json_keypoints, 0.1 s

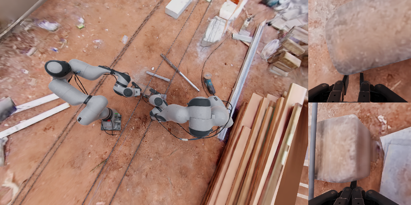R 197 90 39, 35 31 -88, -34 -84 -43, 0. L 261 256 42, 34 9 -94, -63 -72 -30, 24. Camera -122 12 1138, 23 0 -97, 1 -100 0
{"right": {"points": [154.6, 52.5, 145.3, 200.2, 98.1, 43.6, 193.4, 81.4, 35.0]}, "left": {"points": [220.1, 244.9, 153.8, 247.1, 239.6, 34.9, 274.9, 271.5, 48.1]}}

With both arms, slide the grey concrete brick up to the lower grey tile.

{"right": {"points": [164.0, 47.1, 152.2, 211.9, 92.3, 51.5, 204.9, 75.8, 42.7]}, "left": {"points": [231.6, 236.4, 165.1, 259.7, 228.3, 46.7, 287.9, 259.0, 59.3]}}
